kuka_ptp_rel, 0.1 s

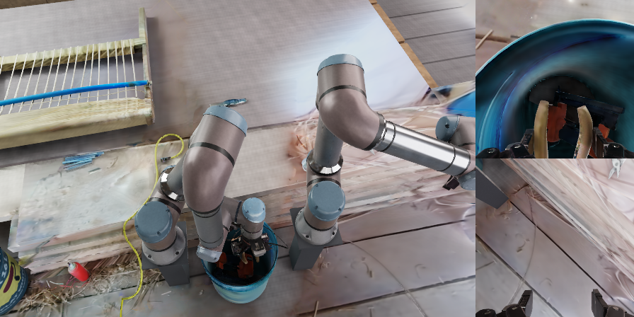R joints -13 -95 116 -110 -89 31, 31 -728 288, 0 0 -100, 73 -69 0, 68. L joints -24 -64 153 -181 -99 236, -34 -27 -5, -13 5 -99, -18 98 7, 67. Camera -491 78 1363, 55 -7 -83, -13 -99 0

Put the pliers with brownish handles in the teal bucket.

R: GRIP(68.0)
L: PTP_REL {A1 0.03, A2 1.85, A3 -0.20, A4 -1.66, A5 0.00, A6 0.03}
L: GRIP(27.5)
